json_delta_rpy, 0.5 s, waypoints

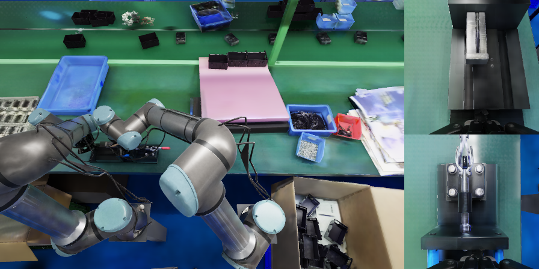R 322 326 83, 0 0 -100, -100 1 0, 0. L 349 513 42, -1 -34 -94, -100 1 0, 0. Camera -122 -46 1039, 49 1 -87, 1 -100 0

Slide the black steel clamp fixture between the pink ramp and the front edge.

{"right": {"position": {"x": 4.7, "y": -35.4, "z": 15.8}, "rotation": {"roll": 0.0, "pitch": -0.1, "yaw": 0.1}}, "left": {"position": {"x": 3.6, "y": -33.0, "z": 12.8}, "rotation": {"roll": -0.1, "pitch": -0.1, "yaw": -0.1}}}
